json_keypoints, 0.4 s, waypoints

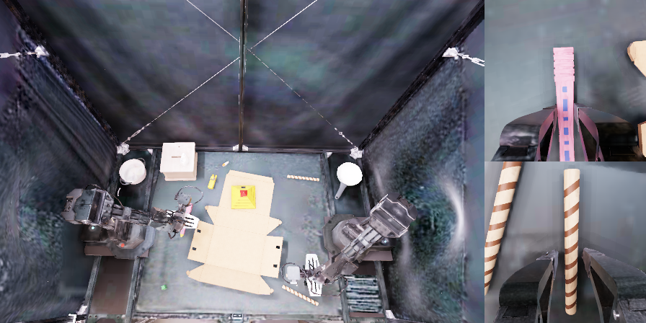R -159 -278 13, -1 19 -98, 100 0 -1, 24. L 79 240 16, 38 -9 -92, -21 -98 1, 16. Camera -224 7 1250, 43 -1 -90, 1 -100 2
{"right": {"points": [-158.1, -301.1, 130.4, -180.5, -278.3, 12.7, -136.9, -278.5, 12.5]}, "left": {"points": [33.5, 251.2, 126.1, 74.9, 222.5, 15.7, 82.7, 258.0, 15.4]}}

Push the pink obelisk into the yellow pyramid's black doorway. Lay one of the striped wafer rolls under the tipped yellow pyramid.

{"right": {"points": [-158.1, -302.4, 132.2, -167.9, -281.3, 14.1, -147.9, -281.7, 14.0]}, "left": {"points": [30.8, 256.8, 125.3, 71.3, 242.1, 12.8, 74.3, 261.8, 13.1]}}
